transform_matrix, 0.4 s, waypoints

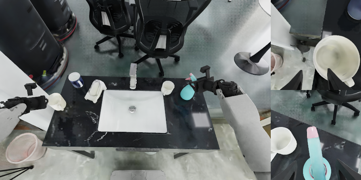R 628 -311 168, 69 32 -65, 42 -91 0, 59. L 504 564 127, 56 10 -82, 17 -99 0, 37. Base. Head 0 58. Camera 158 59 814, 53 -2 -85, 0 -100 2
right matrix: 0.587 0.423 0.690 0.628 0.272 -0.906 0.325 -0.311 0.763 -0.003 -0.647 0.168; gripper: 0.059
left matrix: 0.812 0.166 0.559 0.504 0.136 -0.986 0.096 0.564 0.567 -0.002 -0.824 0.127; gripper: 0.037
base: 0.000 0.000 0.000
head: 0.000 1.019

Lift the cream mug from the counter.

right matrix: 0.576 0.429 0.696 0.622 0.271 -0.903 0.333 -0.310 0.771 -0.003 -0.637 0.180; gripper: 0.060
left matrix: 0.810 0.166 0.563 0.528 0.137 -0.986 0.094 0.566 0.571 0.001 -0.821 0.097; gripper: 0.038
